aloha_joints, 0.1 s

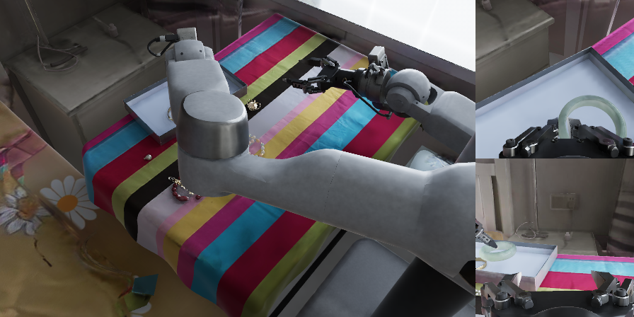R joints -76 80 32 115 8 -24 -7, 544 -202 112, 96 15 -24, 16 -99 0, 88. L joints -24 -73 78 -55 -95 30 3, 743 -19 64, 49 -42 -77, -65 -76 1, 11. Camera 79 547 841, 41 -46 -79, -75 -66 0
[-0.414, -1.279, 1.363, -0.961, -1.664, 0.521, 0.046, 0.13, -1.324, 1.396, 0.550, 2.014, 0.134, -0.422, -0.114, 1.00]

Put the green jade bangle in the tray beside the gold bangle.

[-0.411, -1.281, 1.364, -0.958, -1.663, 0.519, 0.047, 0.00, -1.324, 1.396, 0.550, 2.014, 0.134, -0.422, -0.114, 1.00]
